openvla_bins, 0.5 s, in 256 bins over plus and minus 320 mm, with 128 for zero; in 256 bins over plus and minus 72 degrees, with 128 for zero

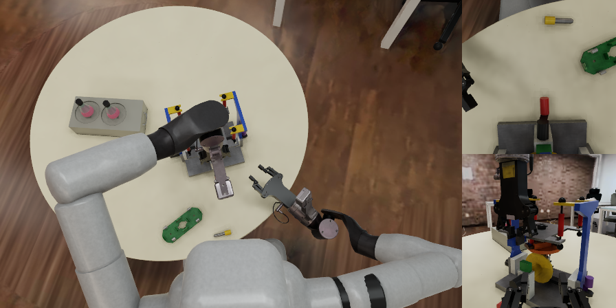R 83 62 1070, -76 -64 11, 64 -72 24, 37. L -47 16 1066, 2 33 94, -96 26 -7, 14. Camera 1176, -2 -33 -94

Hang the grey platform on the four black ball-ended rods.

128 128 128 128 128 128 135 127 125 130 128 128 128 0
